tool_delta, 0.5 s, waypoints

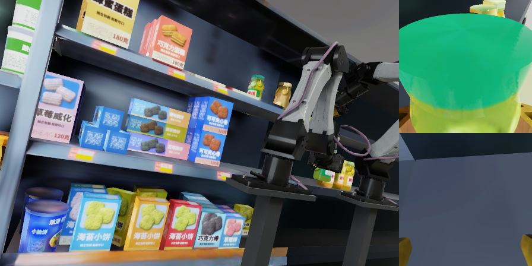R 474 -214 1028, -39 57 72, 89 2 46, 94. L 498 -2 934, 53 23 82, 84 1 -55, 62. Camera 91, 0 -1 100, 97 -23 0

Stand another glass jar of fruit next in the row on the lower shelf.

R500500500 L515466546514504496483
